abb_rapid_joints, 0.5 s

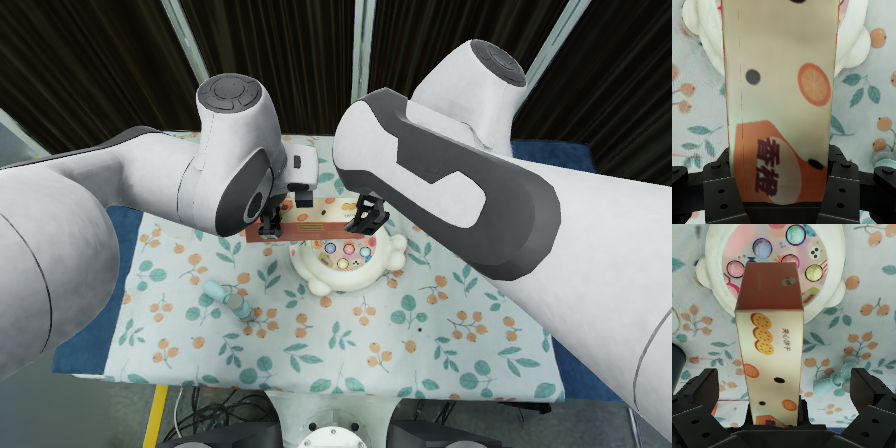R joints 17 -9 0 -140 34 133 39, 443 -41 243, -1 42 -91, -100 0 1, 85. L joints -16 -2 -3 -140 0 139 24, 450 95 172, 0 0 -100, -100 -2 0, 43. Camera 146 -23 824, 41 1 -91, 0 -100 -1
T_ROB_R: MoveAbsJ [16.6,-9.4,0.3,-140.3,33.7,132.8,39.3], vmax, fine, tool0;
T_ROB_R: g_MoveTo 85.0;
T_ROB_L: MoveAbsJ [-16.1,-2.1,-3.5,-140.5,0.4,138.6,24.4], vmax, fine, tool0;
T_ROB_L: g_MoveTo 43.5;

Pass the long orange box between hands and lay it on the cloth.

T_ROB_R: MoveAbsJ [16.6,-9.5,0.3,-140.3,33.7,132.8,39.3], vmax, fine, tool0;
T_ROB_L: MoveAbsJ [-16.3,-2.8,-3.2,-141.0,0.7,138.6,24.4], vmax, fine, tool0;
T_ROB_L: g_MoveTo 3.8;
